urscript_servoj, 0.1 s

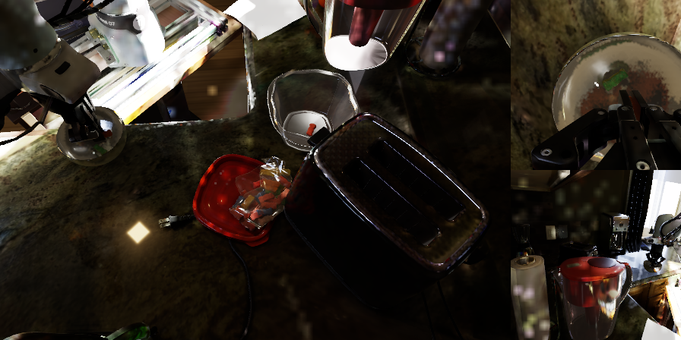R joints -11 -22 -43 -165 -24 146 -90, 231 -250 45, -1 1 -100, -85 52 1, 9. Camera 687 -307 568, -30 34 -89, 75 66 0
servoj([-0.1836, -0.3927, -0.7510, -2.8798, -0.4143, 2.5467, -1.5770])
rq_move(230)

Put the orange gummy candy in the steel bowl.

servoj([-0.1458, -0.3243, -0.8010, -2.8613, -0.3763, 2.5847, -1.6183])
rq_move(254)
